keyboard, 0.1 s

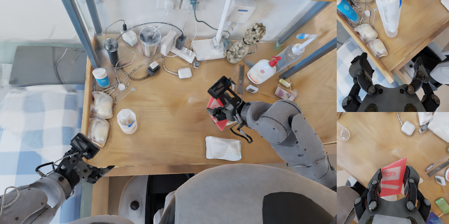R 251 692 208, -41 82 40, 72 2 69, 60. L -138 697 33, 44 71 55, 79 0 -62, 112. Camera 834, 12 96 24, 99 -12 0

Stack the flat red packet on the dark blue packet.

R> d28 f1 w3 e3 l1 x24
